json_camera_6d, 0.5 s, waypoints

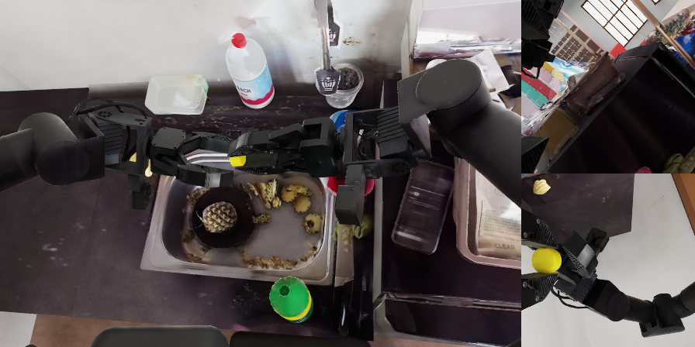R -34 -29 688, -93 7 36, -33 -58 -75, 29. L -30 -17 751, 99 17 4, 5 -50 87, 103. Camera 1115, -19 -35 -92
{"right": {"position": [-0.034, -0.029, 0.688], "rotation": [-0.157, 0.814, -0.560, -0.327, -0.578, -0.748], "gripper": 0.029}, "left": {"position": [-0.030, -0.017, 0.751], "rotation": [-0.166, 0.852, 0.497, 0.046, -0.497, 0.867], "gripper": 0.103}}

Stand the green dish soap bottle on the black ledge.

{"right": {"position": [-0.034, -0.029, 0.688], "rotation": [-0.158, 0.813, -0.561, -0.327, -0.579, -0.747], "gripper": 0.009}, "left": {"position": [-0.005, 0.053, 0.853], "rotation": [-0.078, 0.974, -0.215, -0.067, 0.210, 0.976], "gripper": 0.103}}
